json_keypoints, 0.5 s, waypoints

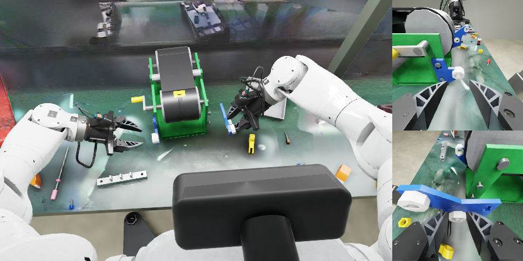R 476 -96 104, -10 61 -79, 99 16 0, 32. L 441 208 107, 8 -86 -50, -99 -10 1, 56. Camera 11 48 872, 50 -3 -87, -5 -100 0
{"right": {"points": [487.9, -168.3, 198.6, 450.7, -99.8, 103.7, 502.0, -91.4, 103.9]}, "left": {"points": [431.1, 311.5, 167.6, 403.3, 204.5, 107.5, 478.5, 212.0, 106.8]}}

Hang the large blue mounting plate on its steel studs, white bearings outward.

{"right": {"points": [476.3, -151.3, 179.1, 457.4, -60.1, 102.8, 477.3, -58.2, 102.7]}, "left": {"points": [430.2, 311.9, 167.1, 402.9, 204.7, 107.0, 478.7, 212.4, 107.0]}}
